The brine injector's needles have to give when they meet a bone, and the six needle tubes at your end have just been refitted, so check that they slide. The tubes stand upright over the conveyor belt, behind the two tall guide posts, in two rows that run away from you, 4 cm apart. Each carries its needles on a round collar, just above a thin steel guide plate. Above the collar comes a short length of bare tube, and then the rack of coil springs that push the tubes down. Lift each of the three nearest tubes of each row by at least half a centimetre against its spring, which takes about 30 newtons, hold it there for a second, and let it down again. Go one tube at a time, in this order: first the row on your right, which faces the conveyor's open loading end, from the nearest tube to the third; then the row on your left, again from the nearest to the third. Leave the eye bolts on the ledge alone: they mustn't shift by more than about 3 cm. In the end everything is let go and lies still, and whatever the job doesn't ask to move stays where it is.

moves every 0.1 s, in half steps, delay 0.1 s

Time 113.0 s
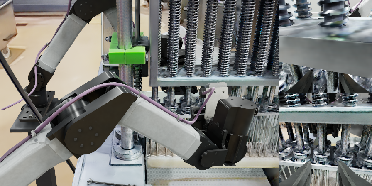C526 R539602442482503598598502518032 L537603462526503404403501474031

L480500528499498508500
L477498549497492506500
L479488552498490502500
L484476556498490498500
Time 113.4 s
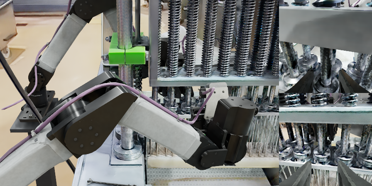C526 R539602442482503598598502518032 L534607465528504404404497472031

L485468548499492496500
L487462539501494492500
L487462535501494492500
L490464529501496492500
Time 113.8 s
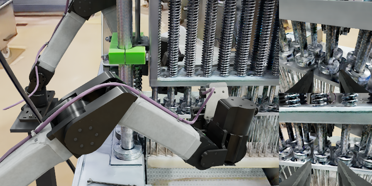C526 R539602442482503598598502518032 L533607472535504406406495465031

L490470527499496494500
L491474519
L491474519
L493472519501498494500
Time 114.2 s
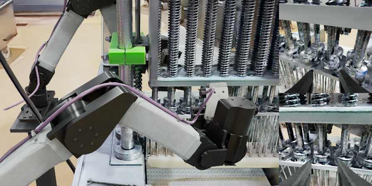C526 R539602442482503598598502518032 L532607475537504407407495462031

L493472523
L491472521
L492472515
L493474509
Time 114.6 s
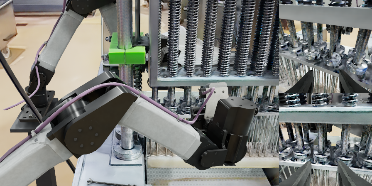C526 R539602442482503598598502518032 L532606478539504408408496461031

L491476505
L493474505
L493478505
L495486505
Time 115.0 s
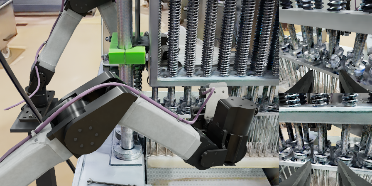C526 R539602442482503598598502518032 L532604478539504408408497461031

L498496502
hold
hold
hold
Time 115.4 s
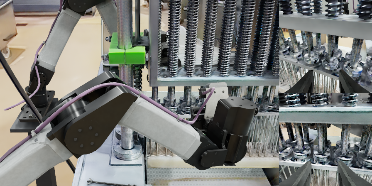C526 R539602442482503598598502518032 L531603479538503408408498462031

hold
hold
hold
hold
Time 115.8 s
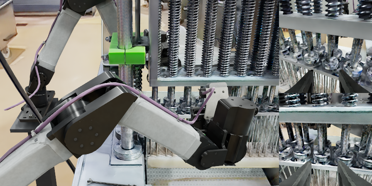C526 R539602442482503598598502518032 L531603479538503408408498462031

hold
hold
hold
hold
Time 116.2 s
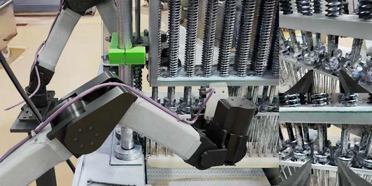C526 R539602442482503598598502518032 L531603479538503408408498462031

hold
hold
hold
hold
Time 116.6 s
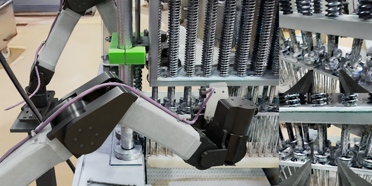C526 R539602442482503598598502518032 L531603479538503408408498462031

done
